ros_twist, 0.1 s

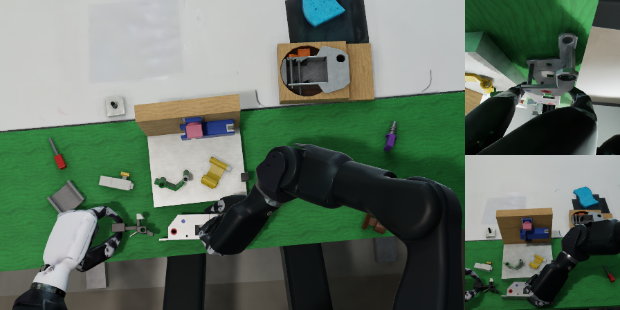R 336 62 27, 19 69 -70, -98 15 -12, 44, tips 6 90 174, 8 152 188, -6 94 121, -25 98 124, -43 98 120. L 340 219 50, 5 -70 -71, 100 1 7, 15, tips 4 119 162, 5 160 167, 14 113 108, 34 116 106, 51 119 104. Camera 306 23 1218, 13 -1 -99, -5 -100 0

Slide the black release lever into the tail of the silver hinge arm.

right_twist: {linear: {x: 0.000, y: 0.000, z: 0.000}, angular: {x: 0.00, y: 0.00, z: 0.00}}
right_gripper: {position: 0.000}
right_thumb: {thumb_x: 0.000, thumb_y: 0.000, thumb_z: 0.000}
right_index: {index_x: 0.000, index_y: 0.000, index_z: 0.000}
right_middle: {middle_x: 0.000, middle_y: 0.000, middle_z: 0.000}
right_ring: {ring_x: 0.000, ring_y: 0.000, ring_z: 0.000}
right_little: {little_x: 0.000, little_y: 0.000, little_z: 0.000}
left_twist: {linear: {x: -0.002, y: -0.004, z: -0.028}, angular: {x: 0.05, y: -0.05, z: -0.04}}
left_gripper: {position: 0.000}
left_thumb: {thumb_x: 0.000, thumb_y: 0.000, thumb_z: 0.000}
left_index: {index_x: 0.000, index_y: 0.000, index_z: 0.000}
left_middle: {middle_x: 0.000, middle_y: 0.000, middle_z: 0.000}
left_ring: {ring_x: 0.000, ring_y: 0.000, ring_z: 0.000}
left_little: {little_x: 0.000, little_y: 0.000, little_z: 0.000}
